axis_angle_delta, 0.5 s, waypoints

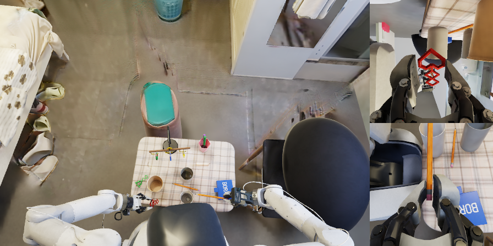R 256 -204 179, -2 87 -49, 100 -3 -9, 7. L 211 178 100, 9 -80 -59, 99 16 -6, 37. Camera 77 6 1433, 42 2 -91, 7 -100 2

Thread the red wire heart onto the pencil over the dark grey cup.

right position: -3.4 4.9 -1.4; rotation: 0.01 -0.73 0.68 4.4; gripper: 0.0
left position: -0.1 -4.7 1.4; rotation: -0.95 -0.22 -0.21 16.5; gripper: 0.0
